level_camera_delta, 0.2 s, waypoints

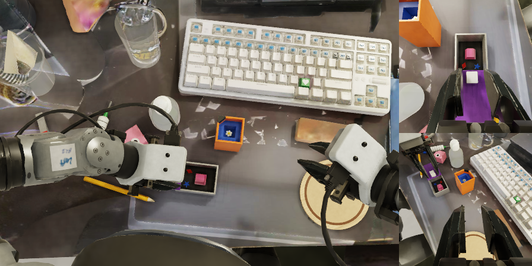R 152 585 105, -64 63 44, 57 1 82, 21. L -36 689 94, 64 76 -7, -12 1 -99, 27. Camera 729, 0 97 23, 100 0 0

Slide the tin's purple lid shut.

R501500500500500499499 L500500500500500500497
